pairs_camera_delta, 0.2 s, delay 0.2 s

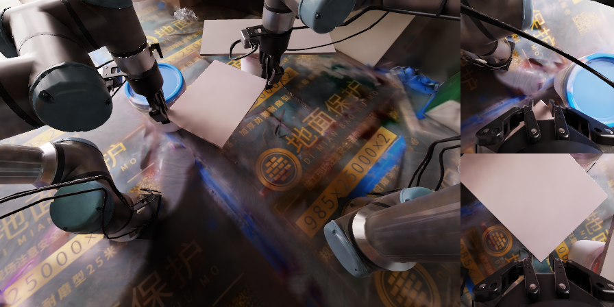R 119 -237 597, 3 43 90, -24 -87 43, 41. L -195 -116 544, 1 43 90, -24 -87 42, 41. Camera 651, -2 -43 -90

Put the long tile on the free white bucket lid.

R: position x=-18 y=-8 z=-21 rotation rx=+0.5 ry=+1.0 rz=+3.2 grip=-1 | L: position x=-18 y=-27 z=-11 rotation rx=+0.2 ry=+1.8 rz=+2.8 grip=-1
